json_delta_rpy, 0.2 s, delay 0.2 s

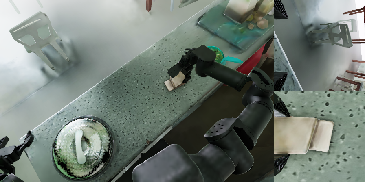R 390 -484 32, 0 0 -100, 100 2 0, 76. L 587 450 148, 76 -31 -57, -37 -93 1, 105. Camera 153 28 1010, 30 -21 -93, -58 -82 0

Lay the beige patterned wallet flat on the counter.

{"right": {"position": {"x": 0.3, "y": -0.3, "z": 1.1}, "grip": 0.33}}
